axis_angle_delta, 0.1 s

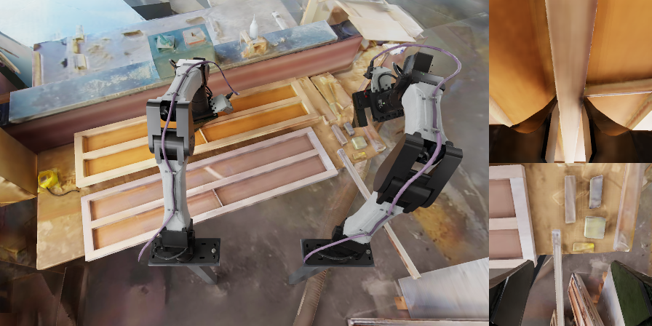R 375 -334 181, 49 17 -85, 31 -95 -1, 86. L 420 234 77, -2 0 -100, -94 -34 2, 24. Camera -157 48 856, 48 0 -88, 1 -100 0

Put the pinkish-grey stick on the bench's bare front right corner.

right position: 0.0 0.0 0.0; gripper: 8.7
left position: 1.4 -0.1 -1.4; rotation: 0.19 -0.63 0.75 0.5; gripper: 0.0
